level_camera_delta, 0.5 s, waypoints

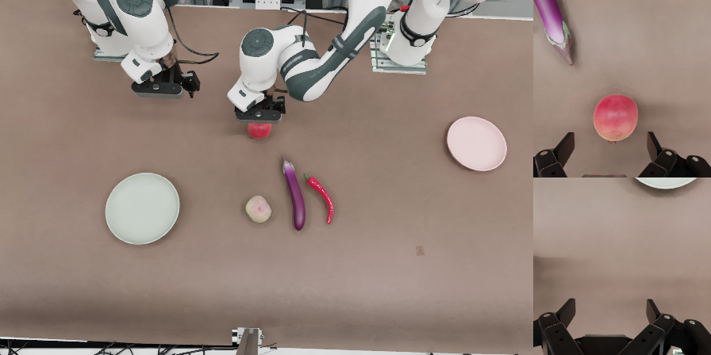R -247 869 537, 0 100 0, -100 0 4, 89. L 0 944 509, 1 100 0, -100 1 4, 89. Camera 1048, 2 95 31, 100 -2 0

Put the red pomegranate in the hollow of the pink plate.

R501499499500500500500 L497582495500500501500
